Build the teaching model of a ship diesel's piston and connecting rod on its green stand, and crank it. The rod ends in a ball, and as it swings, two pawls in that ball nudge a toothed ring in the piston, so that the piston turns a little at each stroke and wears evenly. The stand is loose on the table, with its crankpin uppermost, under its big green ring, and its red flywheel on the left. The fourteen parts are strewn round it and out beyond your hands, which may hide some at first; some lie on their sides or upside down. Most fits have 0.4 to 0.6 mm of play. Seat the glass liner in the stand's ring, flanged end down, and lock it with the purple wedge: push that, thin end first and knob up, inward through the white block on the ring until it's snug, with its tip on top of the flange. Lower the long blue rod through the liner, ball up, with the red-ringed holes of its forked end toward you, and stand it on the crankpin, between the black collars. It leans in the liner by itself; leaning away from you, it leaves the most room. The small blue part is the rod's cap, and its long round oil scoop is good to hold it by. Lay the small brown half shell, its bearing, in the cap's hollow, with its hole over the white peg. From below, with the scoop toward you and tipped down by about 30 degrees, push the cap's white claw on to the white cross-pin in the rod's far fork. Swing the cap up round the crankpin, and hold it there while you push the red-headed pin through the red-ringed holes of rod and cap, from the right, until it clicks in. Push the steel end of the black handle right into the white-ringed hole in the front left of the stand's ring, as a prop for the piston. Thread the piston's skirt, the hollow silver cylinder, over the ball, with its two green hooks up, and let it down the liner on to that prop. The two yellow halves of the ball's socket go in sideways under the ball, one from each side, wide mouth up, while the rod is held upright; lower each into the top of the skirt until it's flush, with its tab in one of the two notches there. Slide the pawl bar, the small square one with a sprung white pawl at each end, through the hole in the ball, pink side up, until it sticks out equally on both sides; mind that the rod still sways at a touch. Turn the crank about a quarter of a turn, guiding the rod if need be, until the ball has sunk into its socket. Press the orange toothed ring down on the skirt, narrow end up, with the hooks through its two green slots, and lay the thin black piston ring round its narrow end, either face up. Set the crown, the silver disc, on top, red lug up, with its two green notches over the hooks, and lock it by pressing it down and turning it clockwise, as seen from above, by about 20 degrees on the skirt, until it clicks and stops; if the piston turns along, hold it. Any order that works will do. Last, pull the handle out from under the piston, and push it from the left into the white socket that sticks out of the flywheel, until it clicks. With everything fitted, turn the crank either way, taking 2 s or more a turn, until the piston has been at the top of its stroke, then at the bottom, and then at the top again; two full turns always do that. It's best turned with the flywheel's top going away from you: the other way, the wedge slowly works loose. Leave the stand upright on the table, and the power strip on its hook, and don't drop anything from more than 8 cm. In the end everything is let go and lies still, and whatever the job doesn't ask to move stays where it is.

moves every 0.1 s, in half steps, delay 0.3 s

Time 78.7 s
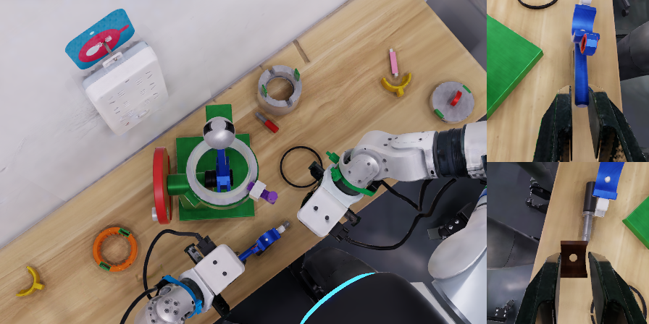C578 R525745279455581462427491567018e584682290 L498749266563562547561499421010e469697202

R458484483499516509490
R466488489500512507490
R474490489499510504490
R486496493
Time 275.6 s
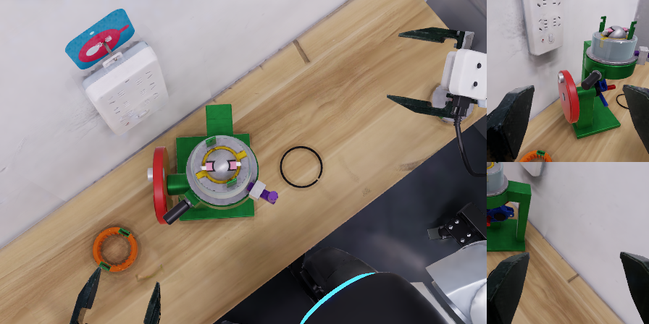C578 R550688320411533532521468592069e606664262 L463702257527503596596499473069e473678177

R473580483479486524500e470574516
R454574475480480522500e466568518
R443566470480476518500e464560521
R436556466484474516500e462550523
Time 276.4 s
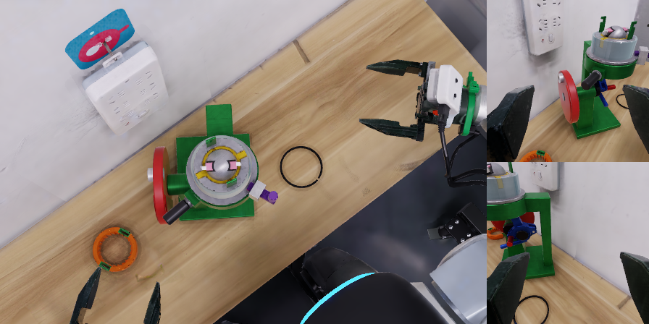C578 R542710317402507517516497599069e597691266 L463702257527503596596499473069e473678177

R486504488500492500500e495504504
R493498495
R496494499
R497492501
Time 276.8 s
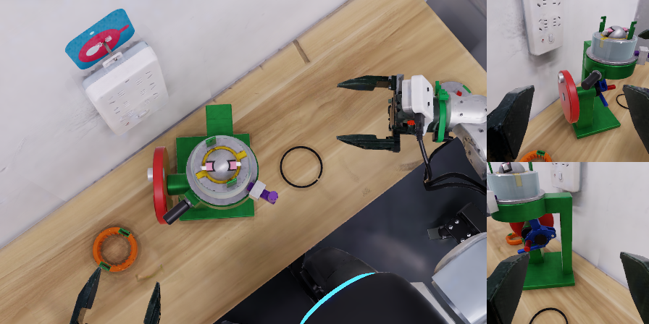C578 R535715313400503507507503600069e592695268 L463702257527503596596499473069e473678177

R499492502
R499492502
R497494501
R497494501
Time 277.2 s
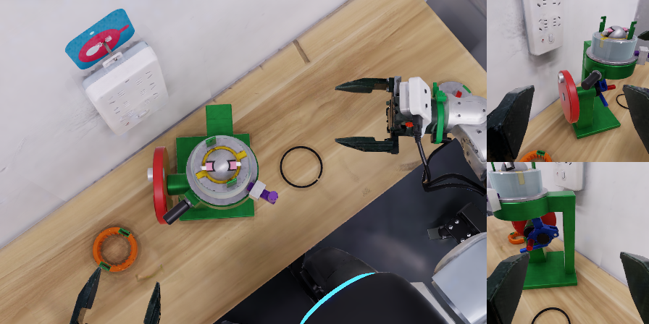C578 R534715312400503505506503600069e592696268 L463702257527503596596499473069e473678177

R498496499
hold
hold
hold
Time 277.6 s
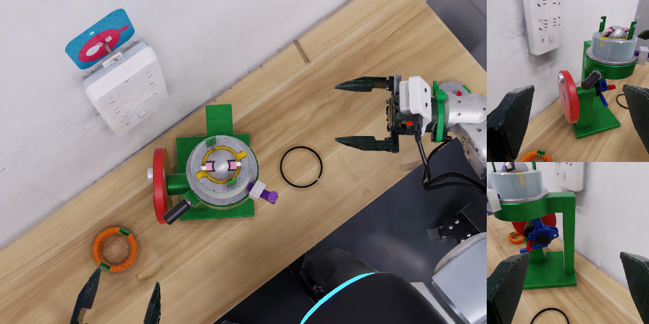C578 R534714312400503505505502600069e592696268 L463702257527503596596499473069e473678177

hold
L492528509485498504510
L481558516469498510510
L484552513473498508506
L482560509468498507500
L478570511463498508500
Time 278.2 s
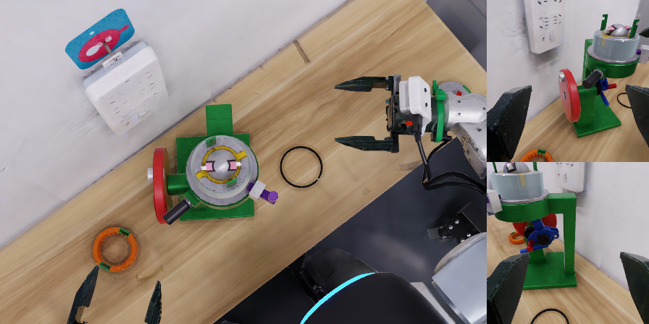C578 R534714312400503504504501600069e592695268 L463704258527507596596499473076e472678177

L482556509470498508500
L481564506467496506500
L479572510463496508500
L482556509470498508500
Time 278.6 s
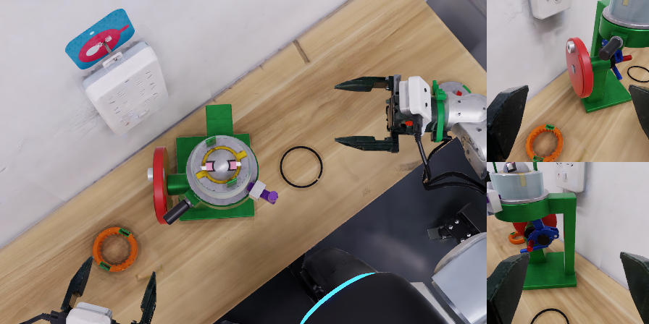C578 R534714312400503504504501600069e592695268 L459714261526526593596500474079e468678181

L482566502465498508500
L478572507461498507500
L480554508471498507500
L481562504465496508500
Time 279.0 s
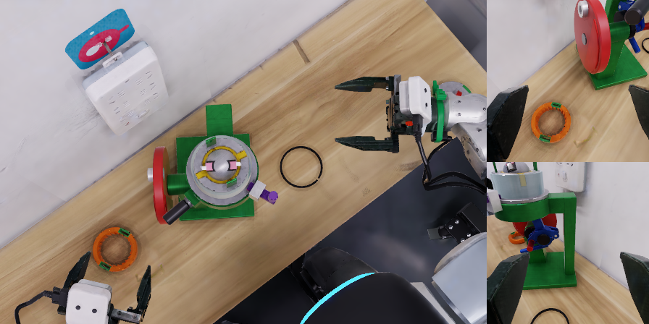C578 R534714312400503504504501600069e592695268 L456723263523543588597499475079e465679186

L477572506462496510500
L481554506470498508500
L481560496468498507500
L480554501470498508500
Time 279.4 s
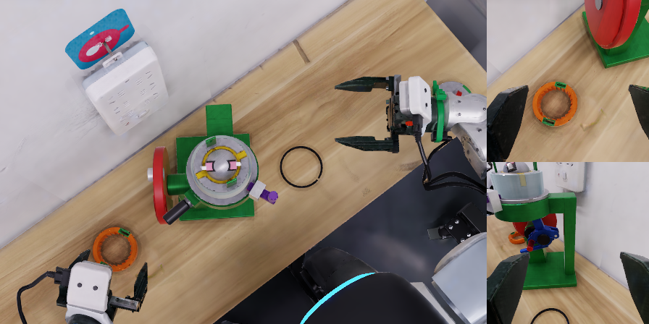C578 R534714312400503504504501600069e592695268 L453733265520559578597499476079e463682192

L477550509472498510500
L482536497478498507500
L485530497481498506500
L486524503484500506500
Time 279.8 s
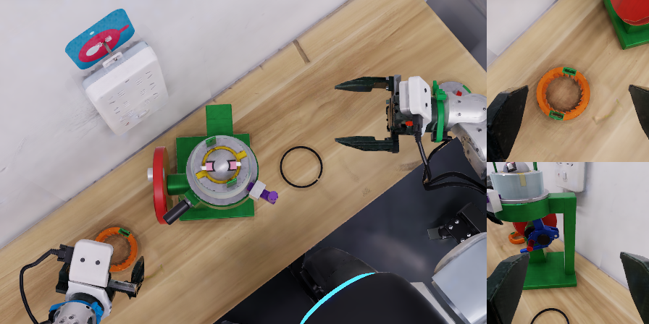C578 R534714312400503504504501600069e592695268 L451742267517572568597499477079e461686199

L487522508487500505500
L488520504488500506500
L489518502489498505500
L489514505489500505500
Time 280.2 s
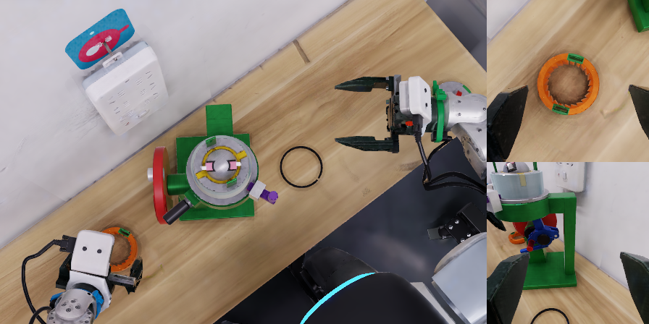C578 R534714312400503504504501600069e592695268 L449747267515579559597498478079e461687205

L488514506489500505500
L487514505491500506500
L489508505494500505500
L491502503
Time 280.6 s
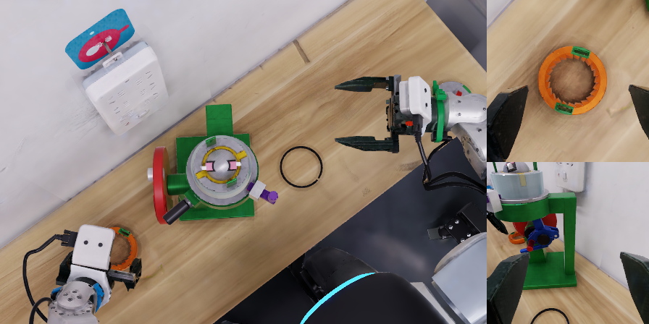C578 R534714312400503504504501600069e592695268 L448751267513583554598498478079e461689208

L494496505
L495496507
L497496508
L497494508
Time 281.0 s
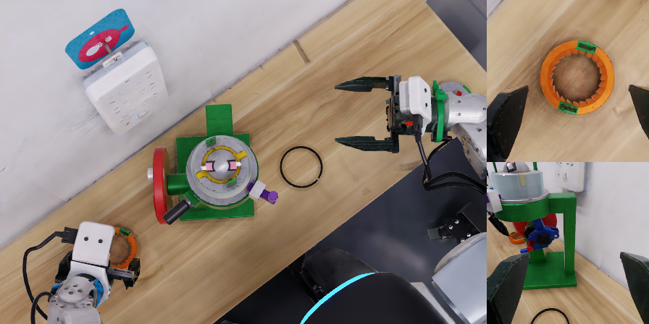C578 R534714312400503504504501600069e592695268 L447753267512585551598499479079e461689210

L497496505
hold
hold
hold
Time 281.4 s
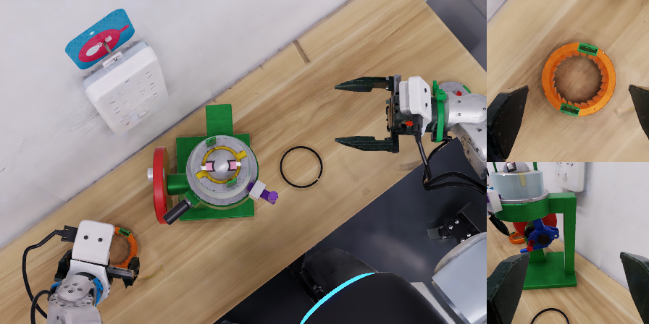C578 R534714312400503504504501600069e592695268 L447752267511585551598500479079e461689211

hold
L502518504
L502536508501502498500
L500546510
L495544507
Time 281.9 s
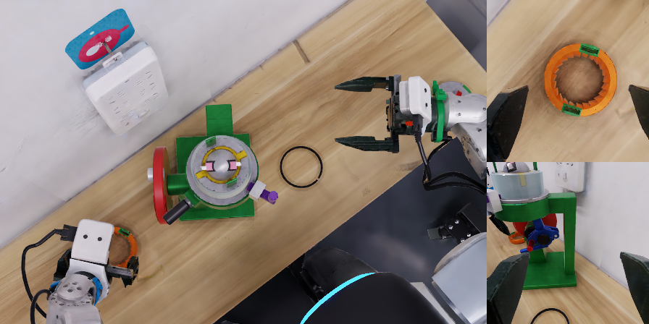C578 R534714312400503504504501600069e592695268 L447752268511585551598500478079e462689211

L499536504
L496528499
L497516498
L497508498
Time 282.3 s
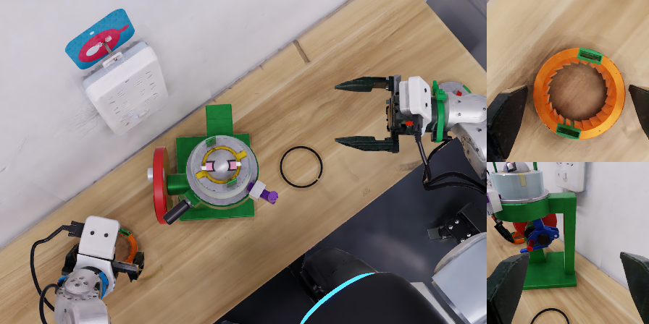C578 R534714312400503504504501600069e592695268 L447759270513585552597499478079e464693215

L500502500499502502480
L502502501500502500480
L503502499500502500488
L503502499500500500489
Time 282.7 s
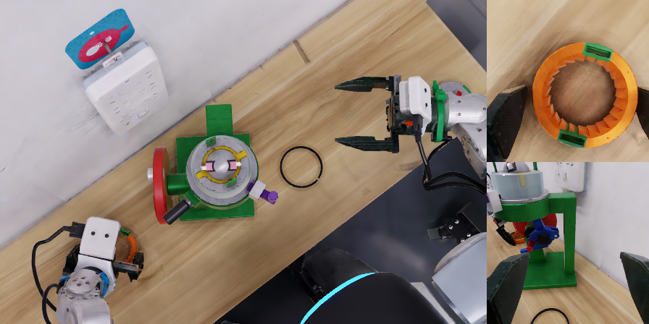C578 R534714312400503504504501600069e592695268 L447762270512585551598500478075e465694217

L503502499500500500489
L503482499
L502462497
L504446501
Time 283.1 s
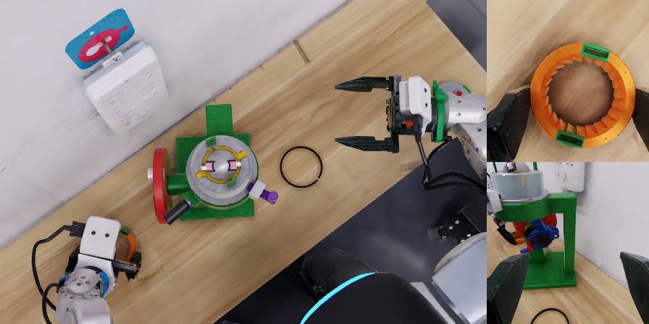C578 R534714312400503504504501600069e592695268 L447762270512585552597500477071e465694217

L504440505
L502460504
L501478503
L499492504
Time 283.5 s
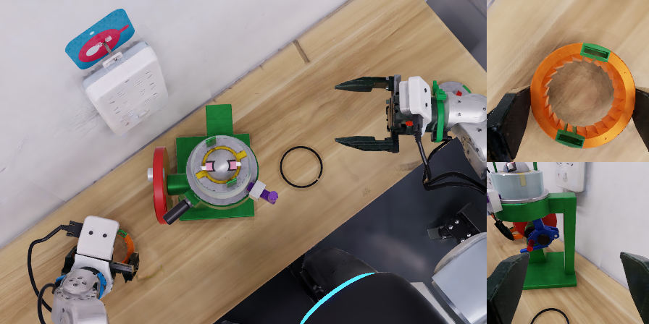C578 R534714312400503504504501600069e592695268 L447756269512586550597500476071e463692214

L496494502
L494494501
L494494501
L496496502
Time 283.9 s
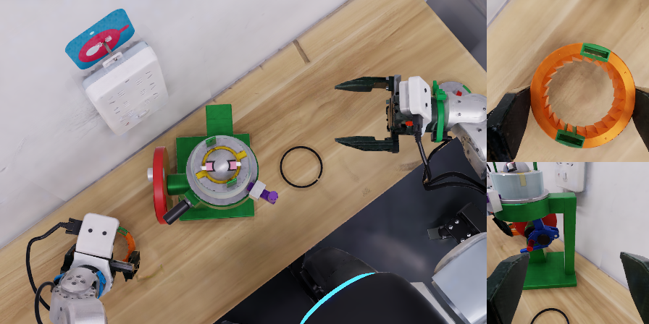C578 R534714312400503504504501600069e592695268 L448753270513585550597500476071e462690213

hold
hold
hold
L506478502515506503490
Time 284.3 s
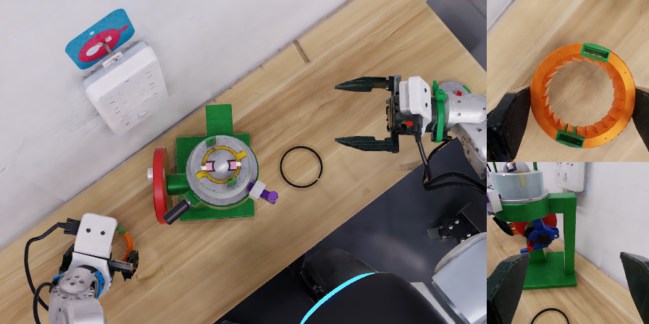C578 R534714312400503504504501600069e592695268 L447752270512585551597500477071e462690212

L513456502528510505490
L519438504540514508490
L529428518546518507490
L525424520548518509490
L525424520548518509490
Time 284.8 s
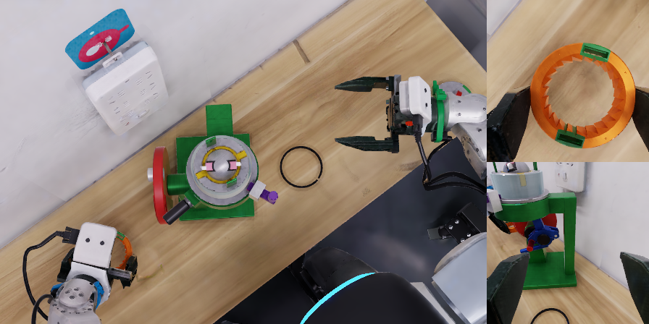C578 R534714312400503504504501600069e592695268 L447749268512581557597504475071e461689207

L524424514548518509490
L523424513548518509490
L524424511548518509490
L522424510546516510490
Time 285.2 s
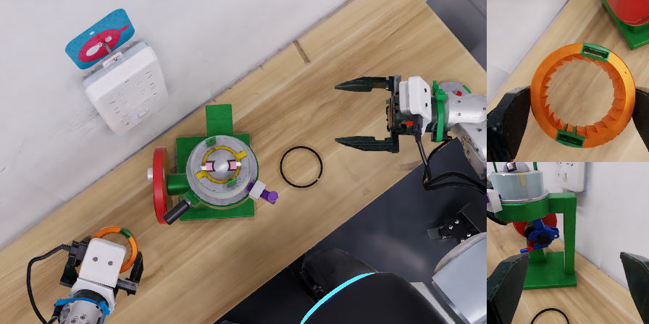C578 R534714312400503504504501600069e592695268 L451739269514565575593516468071e462686198

L522426508546516510490
L522426508546516510490
L523428506546516510490
L525432505545516509490
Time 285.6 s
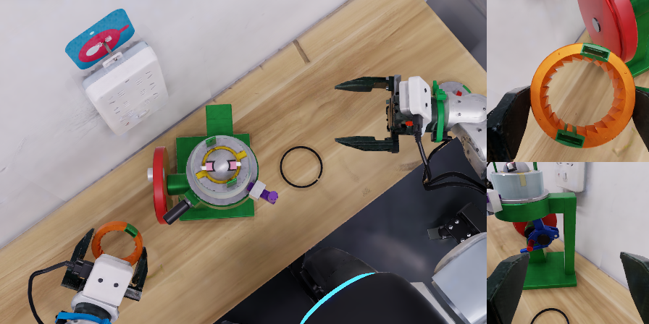C578 R534714312400503504504501600069e592695268 L455727271519544587589529466071e464685192

L532432507545516509490
L536434508543516508490
L540436508543514508490
L542436510543514508490
